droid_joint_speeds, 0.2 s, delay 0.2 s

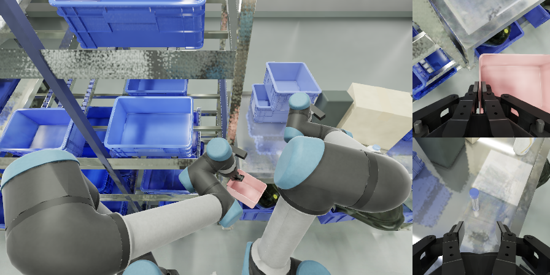R joints -200 -74 106 -142 -111 42, 600 -419 200, 18 -44 -88, -91 -41 2, 45. L joints -234 -93 130 -146 -89 -19, 383 -49 170, 20 -26 -95, -59 -80 9, 3. Camera -74 65 946, 66 0 -75, 0 -100 0

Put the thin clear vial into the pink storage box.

[-0.01, -0.01, 0.01, -0.01, 0.03, -0.02, 0.47, 0.00, 0.00, 0.00, 0.00, 0.00, 0.00, 1.00]
